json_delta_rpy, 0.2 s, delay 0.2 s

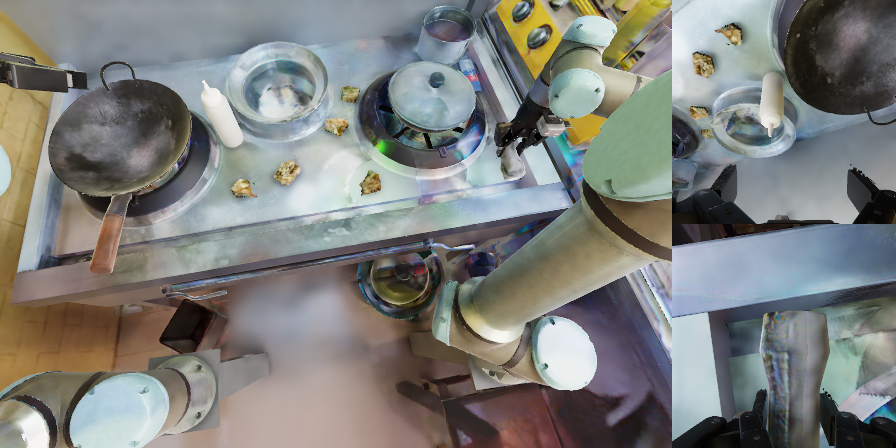R 481 -515 79, -17 2 -98, 13 99 0, 44. L 498 380 427, 60 -30 -74, 45 89 0, 88. Camera 74 12 774, 35 -5 -94, -13 -99 0

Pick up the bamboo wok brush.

{"right": {"position": {"x": -1.2, "y": 0.5, "z": 2.2}, "grip": 0.05}}
